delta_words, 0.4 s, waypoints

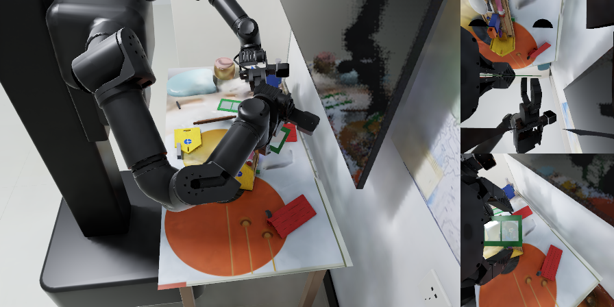R 143 767 826, 15 89 43, -49 44 -75, 104. L 97 740 887, 2 43 -90, -17 -89 -43, 3. Camera 1032, 0 71 70, 100 0 0

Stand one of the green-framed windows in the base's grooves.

R left 4 up 25 near 13 tipaway 0 close 1 L right 1 up 2 away 1 tipaway 0 close 3
